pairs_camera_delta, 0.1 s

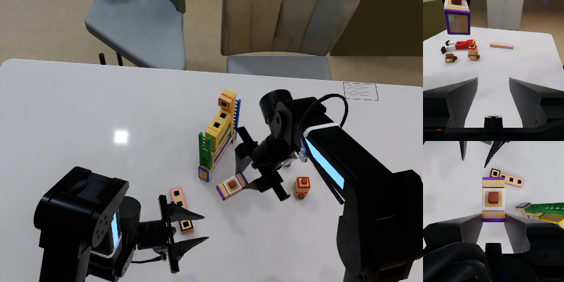R 68 83 863, -42 52 75, -49 -82 30, 31. L -22 193 891, 93 -4 37, 22 85 -47, 46. Camera 1023, 1 -50 -86

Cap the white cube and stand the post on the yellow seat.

R: position x=-3 y=-35 z=-10 rotation rx=+8.2 ry=+6.3 rz=-10.4 grip=-31 | L: position x=-12 y=-1 z=-7 rotation rx=+0.0 ry=+0.1 rz=+0.2 grip=+1
